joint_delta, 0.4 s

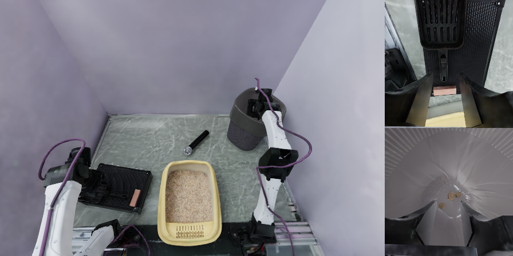R joints -8 132 135 -47 2 1, 582 -393 203, 72 -13 -69, -17 -99 1, 43. L joints 16 61 63 -77 -19 -64, 173 380 186, 16 38 -91, 98 -17 10, 45. Camera -50 -2 858, 63 -4 -78, -3 -100 3

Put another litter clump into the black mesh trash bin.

R496493500508483490499 L500500500500500500501
